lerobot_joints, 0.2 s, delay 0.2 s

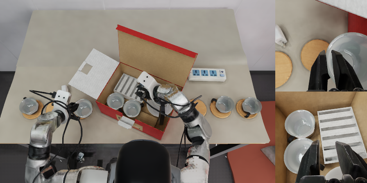R joints -68 -27 27 2 39 73 28, 347 30 138, 33 67 -67, 88 -47 -3, 21. L joints -1 70 32 -16 -63 74 -19, 282 279 121, 68 -22 -70, -26 -96 5, 8. Camera -6 5 876, 43 4 -90, 6 -100 -1
{"right_j1.pos": -67.9, "right_j2.pos": -26.7, "right_j3.pos": 27.1, "right_j4.pos": 2.1, "right_j5.pos": 38.6, "right_j6.pos": 73.1, "right_j7.pos": 28.3, "right_grip.pos": 26, "left_j1.pos": -0.5, "left_j2.pos": 70.2, "left_j3.pos": 32.0, "left_j4.pos": -15.6, "left_j5.pos": -63.2, "left_j6.pos": 74.0, "left_j7.pos": -19.1, "left_grip.pos": 10}

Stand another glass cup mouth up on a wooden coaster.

{"right_j1.pos": -71.5, "right_j2.pos": -15.3, "right_j3.pos": 31.7, "right_j4.pos": 14.6, "right_j5.pos": 35.3, "right_j6.pos": 66.9, "right_j7.pos": 23.9, "right_grip.pos": 27, "left_j1.pos": -8.6, "left_j2.pos": 62.0, "left_j3.pos": 24.7, "left_j4.pos": -8.7, "left_j5.pos": -61.3, "left_j6.pos": 74.3, "left_j7.pos": -2.6, "left_grip.pos": 0}
